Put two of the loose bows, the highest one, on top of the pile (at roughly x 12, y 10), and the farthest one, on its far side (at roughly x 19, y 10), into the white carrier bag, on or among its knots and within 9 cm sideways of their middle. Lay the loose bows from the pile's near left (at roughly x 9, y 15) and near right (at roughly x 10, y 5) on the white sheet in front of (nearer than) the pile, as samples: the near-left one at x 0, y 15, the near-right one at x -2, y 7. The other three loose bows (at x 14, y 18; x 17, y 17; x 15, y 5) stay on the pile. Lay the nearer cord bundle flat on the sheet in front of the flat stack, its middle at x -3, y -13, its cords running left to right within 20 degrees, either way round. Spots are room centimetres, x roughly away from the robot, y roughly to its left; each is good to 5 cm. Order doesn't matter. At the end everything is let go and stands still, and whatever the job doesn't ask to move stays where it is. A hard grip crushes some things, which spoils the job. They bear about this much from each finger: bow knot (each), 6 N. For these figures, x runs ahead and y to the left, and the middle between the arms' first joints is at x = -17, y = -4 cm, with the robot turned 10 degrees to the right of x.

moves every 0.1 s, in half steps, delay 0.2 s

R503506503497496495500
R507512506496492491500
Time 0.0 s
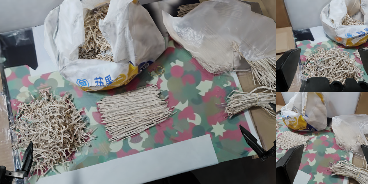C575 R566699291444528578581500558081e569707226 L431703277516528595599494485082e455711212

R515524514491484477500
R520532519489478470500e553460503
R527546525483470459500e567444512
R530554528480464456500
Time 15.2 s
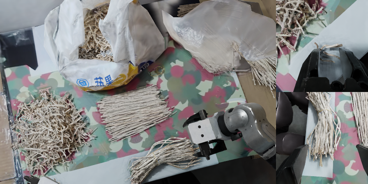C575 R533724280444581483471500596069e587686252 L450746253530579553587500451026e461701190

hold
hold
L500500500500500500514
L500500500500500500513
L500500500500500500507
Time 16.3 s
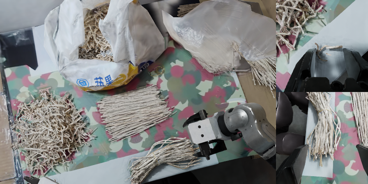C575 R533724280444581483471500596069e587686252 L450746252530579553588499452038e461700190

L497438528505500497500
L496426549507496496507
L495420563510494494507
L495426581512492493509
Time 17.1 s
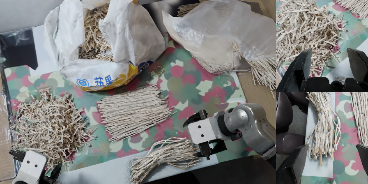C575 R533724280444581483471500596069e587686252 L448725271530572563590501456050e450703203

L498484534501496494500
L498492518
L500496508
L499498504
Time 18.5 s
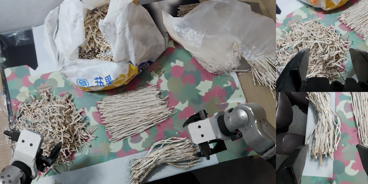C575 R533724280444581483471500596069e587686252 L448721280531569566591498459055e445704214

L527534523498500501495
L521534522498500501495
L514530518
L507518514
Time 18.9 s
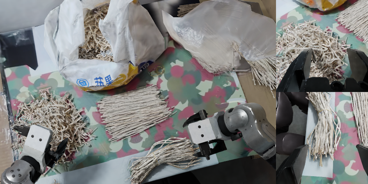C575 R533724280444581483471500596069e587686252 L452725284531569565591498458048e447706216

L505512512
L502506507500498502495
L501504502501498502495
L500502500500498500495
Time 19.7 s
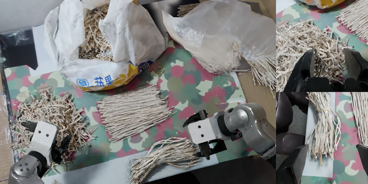C575 R533724280444581483471500596069e587686252 L453728286531570564591498459037e448707218

L500498502500500500495
L500500500500500500495
L500500500500500500495
L500500500500500500495
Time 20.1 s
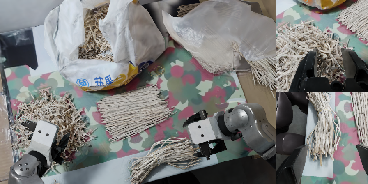C575 R533724280444581483471500596069e587686252 L453728286531570565591498459031e448707218

L500500500500500500495
L500500500500500500495
hold
hold
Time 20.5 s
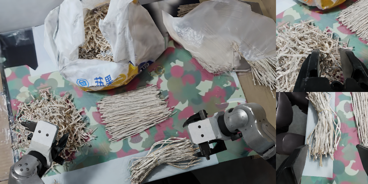C575 R533724280444581483471500596069e587686252 L453728286530570565591498459026e448707218

L500500500500500500509
hold
hold
hold
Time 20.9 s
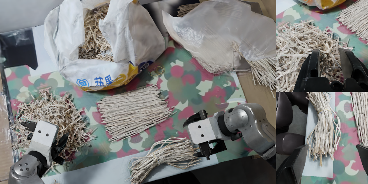C575 R533724280444581483471500596069e587686252 L453728286530570565591498459026e448708218

L503490505504498499500
L504480507511494497500
L510466525516490496500
L516460543518490494500
L525460566516488494500
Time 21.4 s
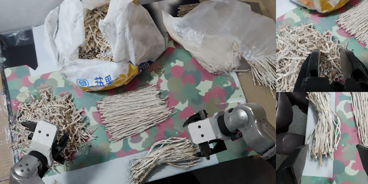C575 R533724280444581483471500596069e587686252 L454726287530567568592498460026e449708219

L532466580512488495500
L536478595503490497500
L537490602496492499500
L540502605491494502500
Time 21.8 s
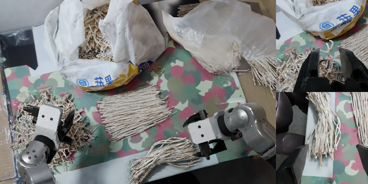C575 R533724280444581483471500596069e587686252 L458717301528557577594499467026e452710231

L543506603489494503500
L547514600486496505500
L552520599486496507500
L552530589484498506500
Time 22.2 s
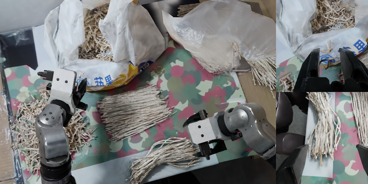C575 R533724280444581483471500596069e587686252 L467715322524559577596498471026e460705252

L552536581486500507500
L542542566488500507500
L536540556492502506500
L521534542
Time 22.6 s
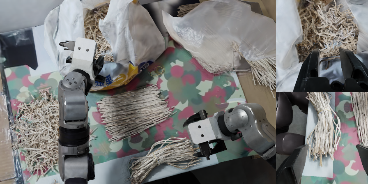C575 R533724280444581483471500596069e587686252 L475720335522566572596497473026e467699262

L515526532
L511514521
L512502517
L509492515505502503500
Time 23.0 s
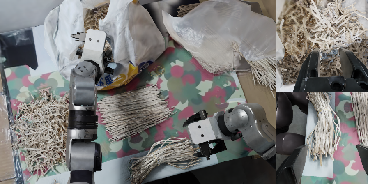C575 R533724280444581483471500596069e587686252 L478728341521569569596497473026e471693267

L510488511
L508488508
L509486506
L509486506
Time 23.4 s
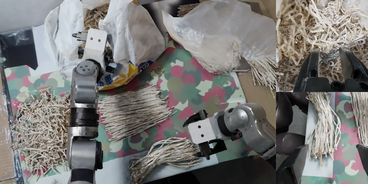C575 R533724280444581483471500596069e587686252 L478729342521569569596498473026e472692267

L509486506
L507488506
L505490505
L503492503
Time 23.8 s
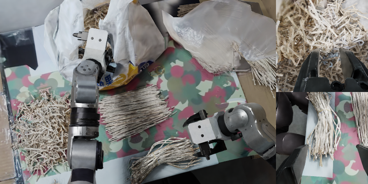C575 R533724280444581483471500596069e587686252 L479729343521569570596498473026e472692268

L501496502
hold
hold
hold
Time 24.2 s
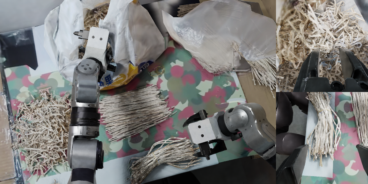C575 R533724280444581483471500596069e587686252 L479728343521568570596499472026e472692268

hold
hold
L500500500500500500514
L500500500500500500513
L500500500500500500507
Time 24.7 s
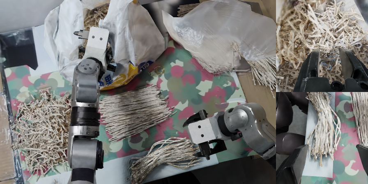C575 R533724280444581483471500596069e587686252 L479728343521568570596499472029e472692268

hold
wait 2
L498490493
L493480486
L481468469502500499500
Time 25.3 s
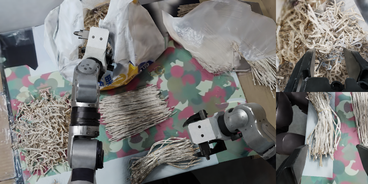C575 R533724280444581483471500596069e587686252 L479727343521568570596499472038e472693267

L468462455504500499500
L454454435509500498500
L447450421511500498500
L438462411509500496500
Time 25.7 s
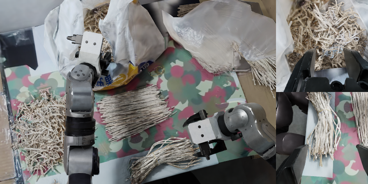C575 R533724280444581483471500596069e587686252 L474722336521566572596499472038e467698262

L434476408507500496500
L430494407503500497500
L426502408499498498500
L423512409492494500505
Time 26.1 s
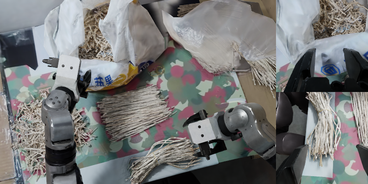C575 R533724280444581483471500596069e587686252 L462718320521563575596500473038e457704251

L421518411488490499505
L427522420485488501509
L433520430484486500507
L448516450485486501509
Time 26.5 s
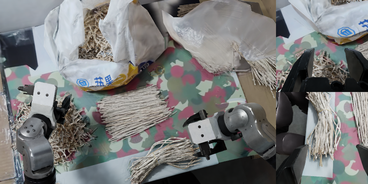C575 R533724280444581483471500596069e587686252 L450721306518568572597500476044e450706240

L458514461487486501506
L473510475492490500500
L481508483494492501500
L486504490498494500500
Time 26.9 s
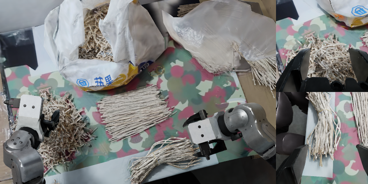C575 R533724280444581483471500596069e587686252 L443723298513573567598499482054e446705234

L486504490498494500500
L488504491
L488504491
L489502493
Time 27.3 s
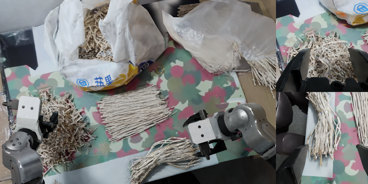C575 R533724280444581483471500596069e587686252 L443723298513573567598499482054e446705234

L493502496
L497502497
hold
hold
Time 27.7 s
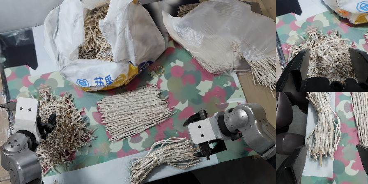C575 R533724280444581483471500596069e587686252 L441724297512573567599499484054e446705233

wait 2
L503510503494500501495
L509518506489500503495
L518534513483502504495
L519542515478502505495
L515540516483500504495
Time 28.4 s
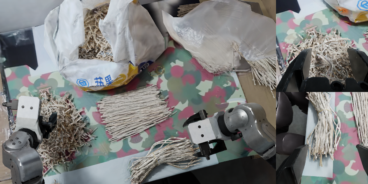C575 R533724280444581483471500596069e587686252 L443726298512577563599499484049e446705235

L511534515489500502500
L505524512
L503514511
L504504509501502502495
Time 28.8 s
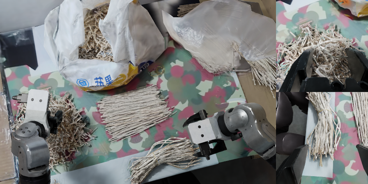C575 R533724280444581483471500596069e587686252 L445732300511582556599498484044e447705239

L504500507501502502495
L503500505501502502495
L503500505502500500495
L503498505502500500495
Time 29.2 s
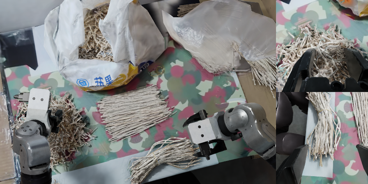C575 R533724280444581483471500596069e587686252 L445733301511582556599498484039e448705239

L501500502500500500495
L501498502500500500495
L502500500500500500495
L500500500500500500495
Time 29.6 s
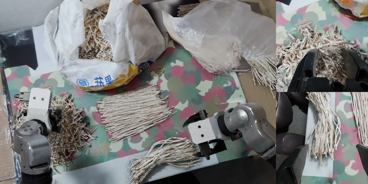C575 R533724280444581483471500596069e587686252 L445733301511582557599499484033e448705239

L500500500500500500495
L500500500500500500495
L500500500500500500495
hold
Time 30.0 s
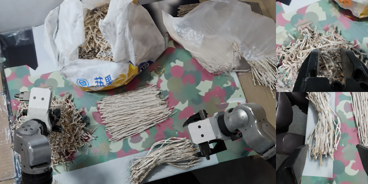C575 R533724280444581483471500596069e587686252 L445733301511582557599499484026e448705239

hold
L500500500500500500509
hold
hold
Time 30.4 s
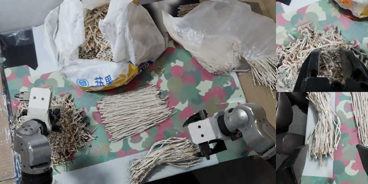C575 R533724280444581483471500596069e587686252 L445733301511582557599499484026e448705239

hold
L501490502506502499500
L503480503513504497500
L511462515524506496500
L519448525529508493500
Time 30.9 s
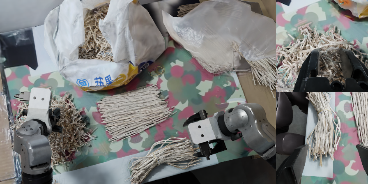C575 R533724280444581483471500596069e587686252 L445732301511581558599499483026e448705239

L535440542531510491500
L549438551531510491500
L564446567526510494500
L570458575519508497500
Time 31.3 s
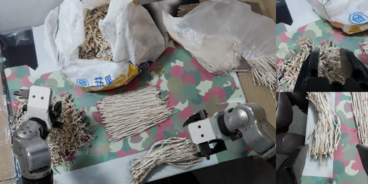C575 R533724280444581483471500596069e587686252 L449724306516570569598498479026e450706240

L573482580506508499500
L567498580497506503500
L555518577490504506500
L548530572488502505500
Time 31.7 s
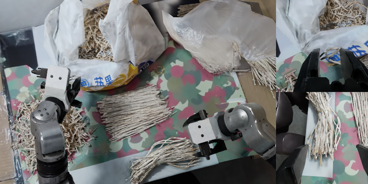C575 R533724280444581483471500596069e587686252 L462717320523561576596498473026e457705251

L535542560488500505500
L524546551490500506500
L516542537495500505500
L512534528
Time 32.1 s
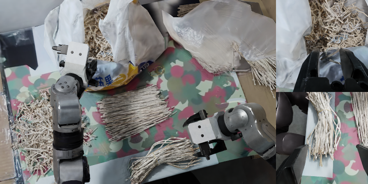C575 R533724280444581483471500596069e587686252 L470721333522566571596498473026e464700260

L510520519
L508508516
L507498512
L506494508
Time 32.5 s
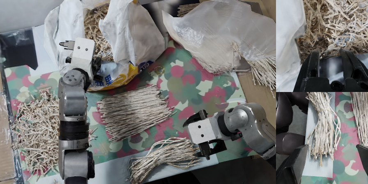C575 R533724280444581483471500596069e587686252 L471729336521569570596498473026e467698263

L507492506
L507492506
L507492506
L507492504
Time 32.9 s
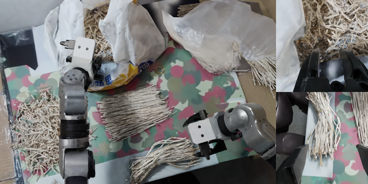C575 R533724280444581483471500596069e587686252 L471729337521569570596499473026e467698263

L505492503
L503494503
L504496501
hold
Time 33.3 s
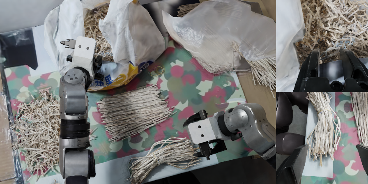C575 R533724280444581483471500596069e587686252 L472728337521568570596499473026e467698263

hold
hold
hold
L500500500498502500514
